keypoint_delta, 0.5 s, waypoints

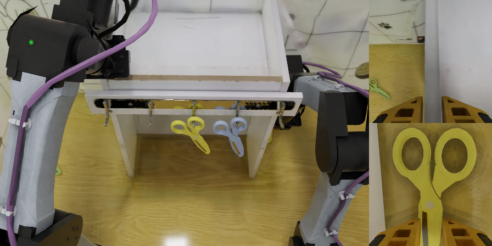R 230 880 548, -14 97 20, 99 13 4, 16. L -135 507 452, 2 78 62, 100 -1 -2, 13. Camera 895, 0 85 53, 100 0 0

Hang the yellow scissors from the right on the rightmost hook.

R502459482516496528484491527 L500500500487500500513500500
